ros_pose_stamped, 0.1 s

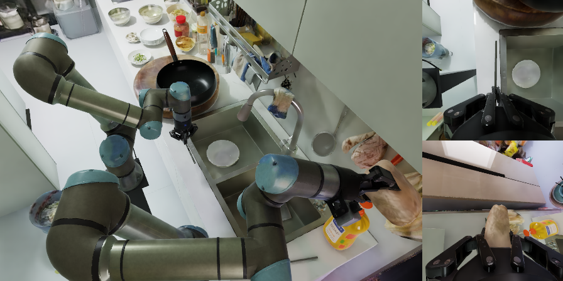R 473 -414 738, 82 -41 -41, -37 18 -91, 54. L 299 286 285, 0 0 -100, 99 -15 0, 5. Camera -28 -479 1334, 32 53 -79, 85 -52 0
right_pose: {position: {x: 0.4731, y: -0.4144, z: 0.7382}, orientation: {x: -0.443, y: 0.712, z: -0.463, w: 0.286}}
right_gripper: {position: 0.0542}
left_pose: {position: {x: 0.2988, y: 0.2863, z: 0.2851}, orientation: {x: 0.758, y: 0.652, z: -0.002, w: 0.001}}
left_gripper: {position: 0.0054}

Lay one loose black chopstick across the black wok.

right_pose: {position: {x: 0.4731, y: -0.4143, z: 0.7380}, orientation: {x: -0.443, y: 0.713, z: -0.462, w: 0.286}}
right_gripper: {position: 0.0202}
left_pose: {position: {x: 0.3170, y: 0.3090, z: 0.3169}, orientation: {x: 0.708, y: 0.705, z: -0.035, w: -0.021}}
left_gripper: {position: 0.0001}
